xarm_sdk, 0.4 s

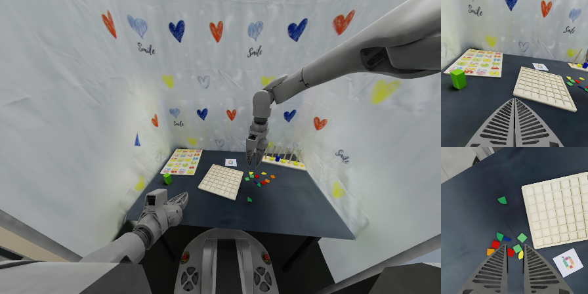R 395 -146 144, 0 -1 -100, 54 84 -1, 30. L 236 186 98, 86 -20 -46, -14 -98 16, 0. Base. Camera -115 25 582, 84 1 -54, 0 -100 0
right.set_servo_cartesian([394.8, -145.8, 143.7, -179.4, 0.2, 147.2])
right.set_gripper_position(215)
left.set_servo_cartesian([236.1, 185.7, 97.6, 161.2, -60.7, 8.2])
left.set_gripper_position(0)
base.move(0.0, 0.0, 0.0)

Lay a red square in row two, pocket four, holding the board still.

right.set_gripper_position(221)
left.set_servo_cartesian([236.1, 185.5, 97.7, 161.2, -60.8, 8.2])
base.move(19.9, 3.5, 0.0)
